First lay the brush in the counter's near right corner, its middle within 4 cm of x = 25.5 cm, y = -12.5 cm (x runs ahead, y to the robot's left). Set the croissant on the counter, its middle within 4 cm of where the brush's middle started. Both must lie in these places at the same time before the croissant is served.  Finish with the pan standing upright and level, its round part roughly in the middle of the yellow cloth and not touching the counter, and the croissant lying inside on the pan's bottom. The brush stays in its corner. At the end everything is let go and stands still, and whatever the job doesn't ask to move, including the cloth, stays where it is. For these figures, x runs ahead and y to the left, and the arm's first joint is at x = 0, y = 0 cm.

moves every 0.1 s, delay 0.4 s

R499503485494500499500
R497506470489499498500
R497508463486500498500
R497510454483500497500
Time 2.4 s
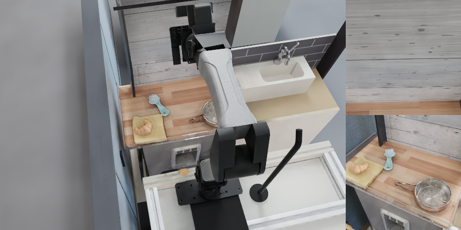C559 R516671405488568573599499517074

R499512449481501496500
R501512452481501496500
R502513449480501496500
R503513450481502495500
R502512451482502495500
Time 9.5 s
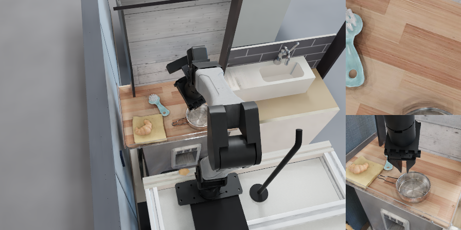C559 R518710385480592535585499552021

R485498500502497505500
R486497502503497505500
R486498503503497505500
R486498504503496505500
R487499503503497504500
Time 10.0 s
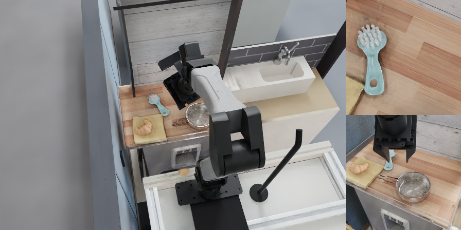C559 R512706385476590536581499558046

R490500503503497504500
R492500503502498503500
R495501502502499503500
R496502501
R496502501
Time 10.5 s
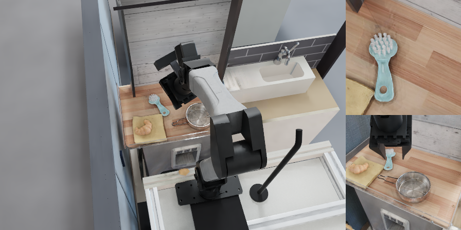C559 R509705385472589537580499561046

R496502501
R496501501
R497501501
R498500501
hold
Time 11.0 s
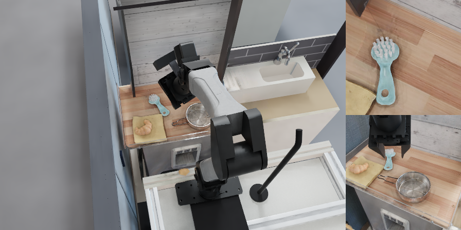C559 R508705386471588538579499561046

hold
hold
R489505508
R477509516
R468514524
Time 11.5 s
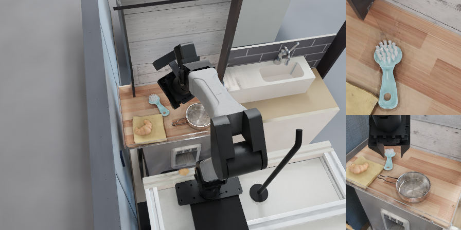C559 R507705386469587539579500562046

R478509523
R479505530503503499500
R477505534505504499500
R472509535505503499500
R479522527504503499500
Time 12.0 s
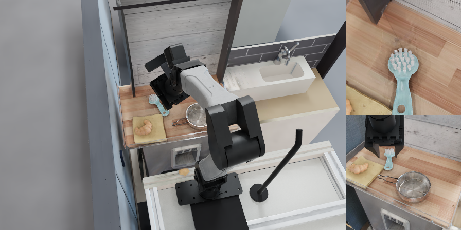C559 R499711387468589533576504564046

R489529521503503499500
R497527517504503499500
R501527510502503499500
R502521506502502498500
R502515507
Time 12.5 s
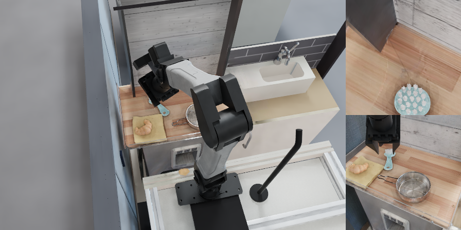C559 R490716395468588536577503563046

R502511507
R502510506
R503509504500501498493
R504509502499501497493
R504508501499501497495
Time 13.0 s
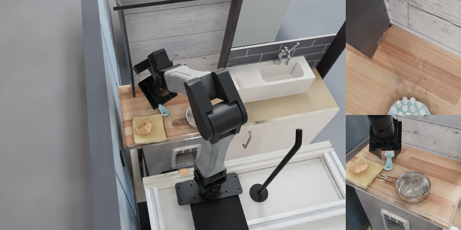C559 R490723397467587538578502563046

R504508500498501497500
R504508500498501497500
R504507500499501497500
R503503501
R502500501
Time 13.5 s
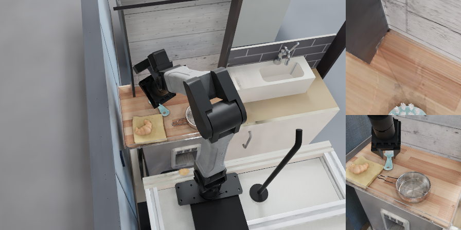C559 R489723398467586539578502563036

hold
hold
hold
hold
hold
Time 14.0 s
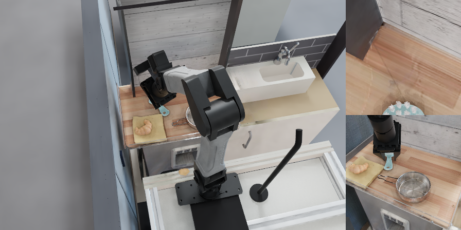C559 R491725398470587538579500562034

R499500500500500500466
R499500500500500501466
R500500500500500500479
R500500500500500500485
R500500500500500500485
R500500500500500500485
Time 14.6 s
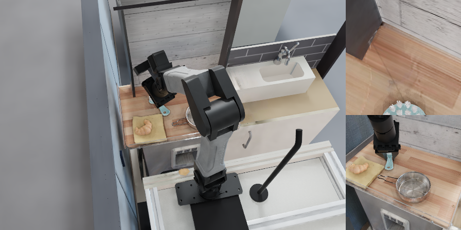C559 R491725398470587538579500562019

R500495500
R500489500
R500477500
R500466500
R508451498
R515442497
R514455495
R512473495
R506490494497499500490
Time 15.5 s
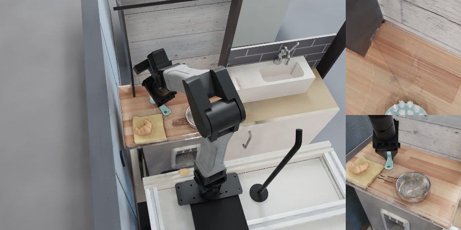C559 R491720397470588537579500562016

R504496494496499500490
R503494497
R502493500
R501493502
R499494503
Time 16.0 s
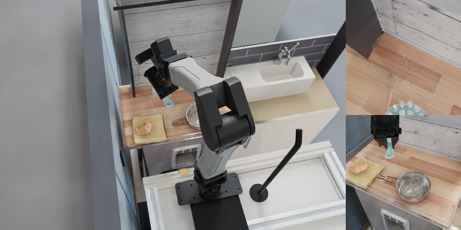C559 R494711396471587539579499561016

R499496502
hold
hold
hold
hold
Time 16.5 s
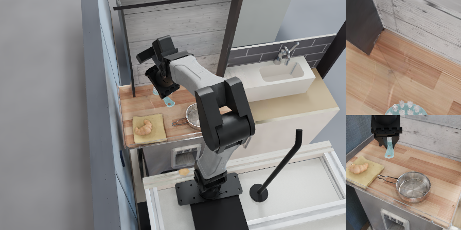C559 R494709396470588537579501562016

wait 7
R514499499501504500490
R530499497501507500490
R540501495500509500490
R545507489498509499490
R543513485496508499490
R542515482494507499490
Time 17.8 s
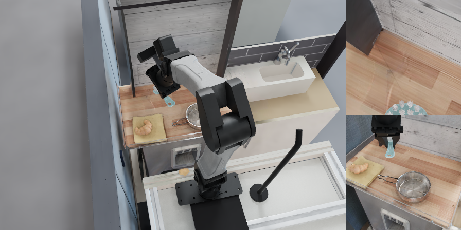C559 R496708397470587539580501560016

R542514482494506499490
R541513482495506499490
R539513482495506500490
R539514481495506500490
R539513482495506500490
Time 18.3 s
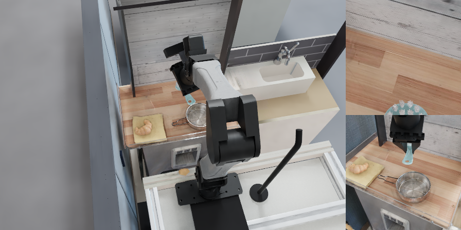C559 R515706397476585547589499546016

R537513483495506501490
R536516483495506501490
R535519484495506501490
R531521484495506502490
R519531487494502502490
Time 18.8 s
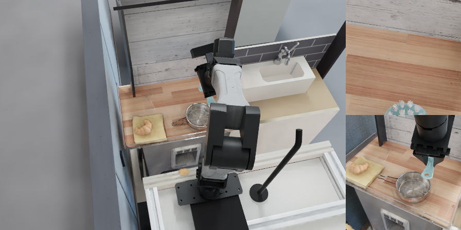C559 R536706395485585550595498532016

R507539490494499502490
R499543492495497502490
R497533494496497502490
R499526497
R499523500
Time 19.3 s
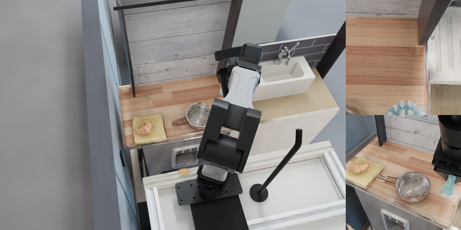C559 R549708392490585551598498522016

R498525498
R497527495497499502490
R497525495497500502490
R497524496
R497523495
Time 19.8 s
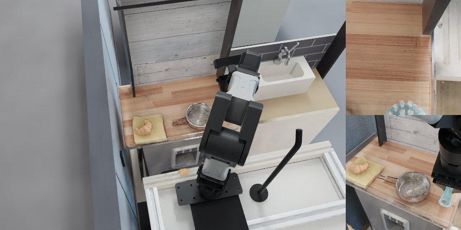C559 R549716392489586549597499524016

R496523495497500502490
R496520494497500502490
R496517494497500502490
R496515493497500502490
R495515493497500502490
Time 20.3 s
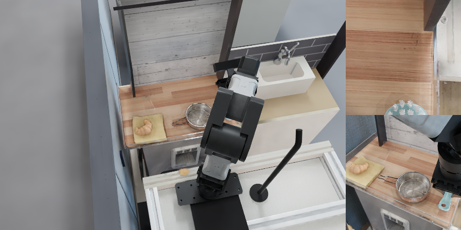C559 R549721392489586550597499524016

R495515492496500502490
R495514492496500502490
R497508496
R498502499
hold
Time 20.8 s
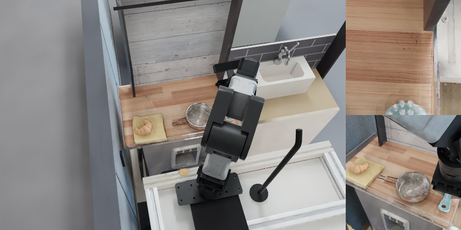C559 R549722392489586550597499524016

hold
hold
hold
R500500500500500500514
R500500500500500500509
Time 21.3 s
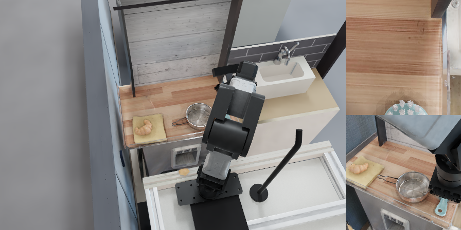C559 R548725390488587547597501524016

R500500500500500500509
R500500500500500500495
hold
hold
hold
hold
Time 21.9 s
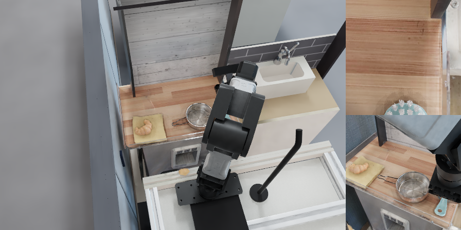C559 R548725390488587547597501524022

R500482500
R500464500
R488453494499504500500
R477447491498509500500
R465463481495514501500
R462480472490518502500
R466491469488521501500
R468494469488523500500
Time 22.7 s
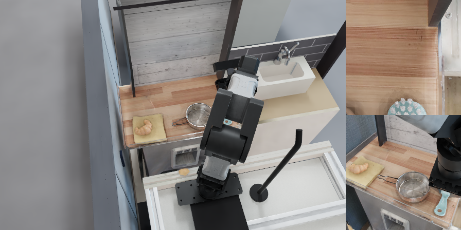C559 R547716391488587549597501523023

R469494469489524500500
R471493471490524499500
R472492472491525499509
R471490474492525498509
R472487477493525498505
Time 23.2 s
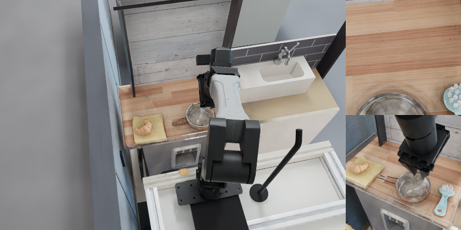C559 R527708383492590543600505507023

R471484480495525498508
R471485481495526499508
R472488480494525498505
R471489480493525498509
R471489480493524498509
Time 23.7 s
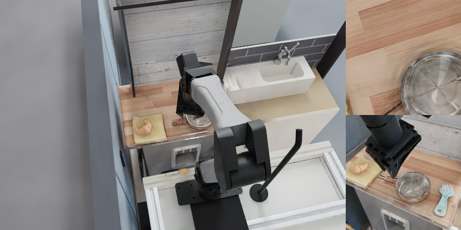C559 R512706373500594533599505485035

R472489482495523498506
R483490487497519498500
R487491489497517497509
R489492492498515497510
R488492493498512497506
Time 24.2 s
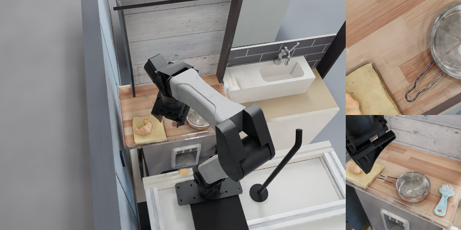C559 R499704366505597525594504465052

R489492494499510498500
R492492496499509498500
R493492497500507498500
R493493497500506499500
R493494497500505499500
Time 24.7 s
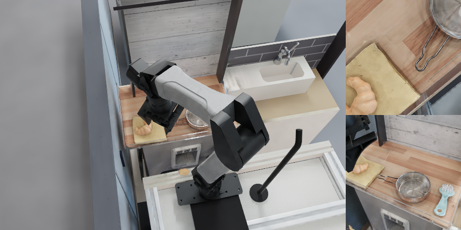C559 R491702361510598518586501449061

R493493497500505499500
R493493498499504499500
R495494499
R498494500
R499495500
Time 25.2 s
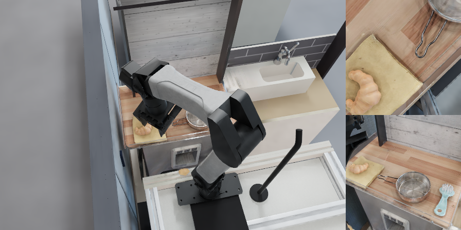C559 R488702359511598517583500444061

R499495500
R499495500
R499495500
R500497500
hold
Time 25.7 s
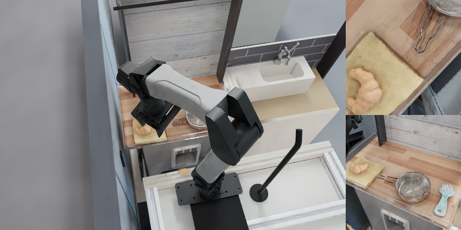C559 R487701359512598515581499441061

hold
hold
hold
hold
R496507508502506503500
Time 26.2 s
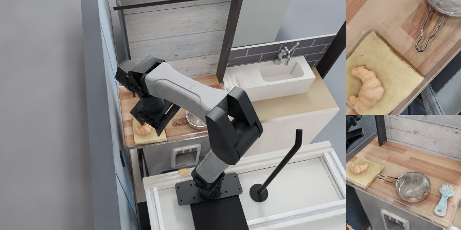C559 R487700359513598515581499441061

R492515516503513505500
R488522522503518508500
R488528525503522509500
R488530524503523510500
R487530524504523511500
R489533520504518509500
R491537517503512507500
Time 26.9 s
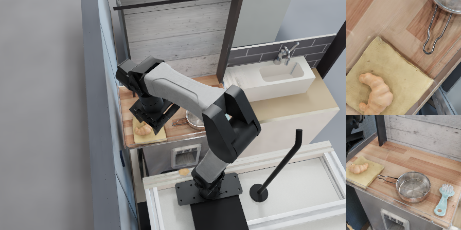C559 R484704363510598516573503432061

R494534512502507505500
R496528509502505504500
R497519507502503504500
R498515506502503503500
R500512504501502502500
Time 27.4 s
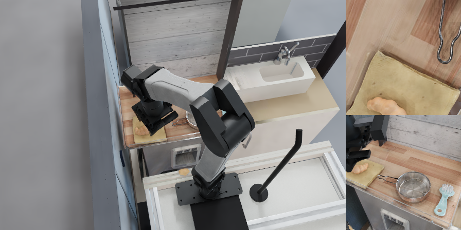C559 R481715368507598517559509420061

R502511502
R503509501500502501494
R504509500500502500494
R504508499
R505508499
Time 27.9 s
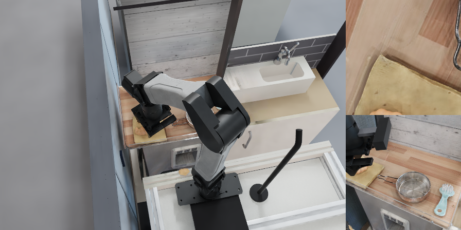C559 R480720370504598518557513419061

R505508498
R505507498
R505506498
R503503501500501500495
R501501502500501501495
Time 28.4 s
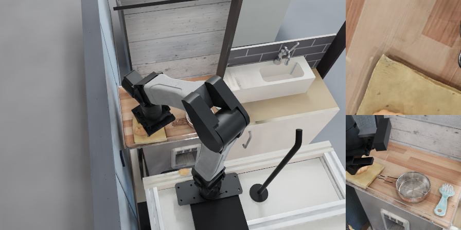C559 R479721371504598519557513419054

hold
hold
hold
hold
hold
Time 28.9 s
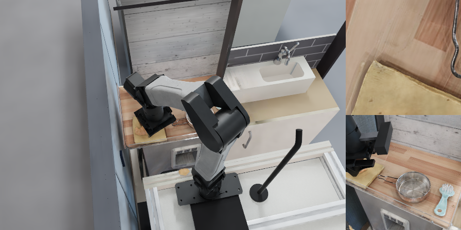C559 R481722370505598518556513418048

R500500499499500500460
R501500499500500500460
R501500499500500499464
R501500499500500499476
R501500499500500499477
R501500499500500499477
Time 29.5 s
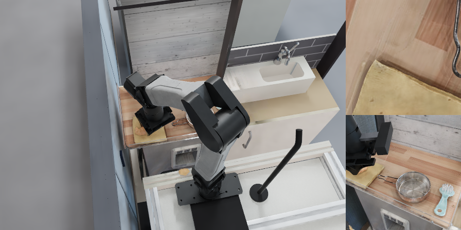C559 R480722370504598518556513418030

R501486500
R502472501
R507461510
R509454522
R508464520502499502490
R506478509
